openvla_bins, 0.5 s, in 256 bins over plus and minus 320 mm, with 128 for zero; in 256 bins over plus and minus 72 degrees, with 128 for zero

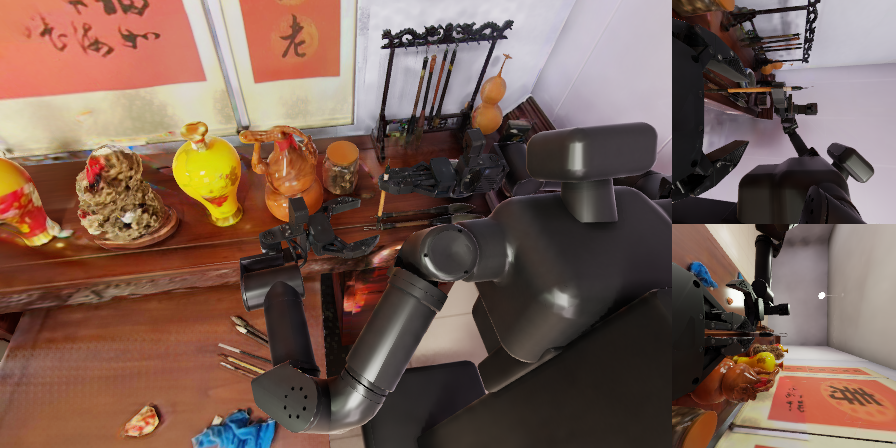R 113 -97 848, -99 10 -8, -12 -80 58, 9. L 91 -13 855, 93 -27 24, 36 77 -53, 103. Camera 1173, 0 -59 -81

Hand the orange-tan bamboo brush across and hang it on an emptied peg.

133 111 140 128 142 146 0 128 128 128 128 128 128 255
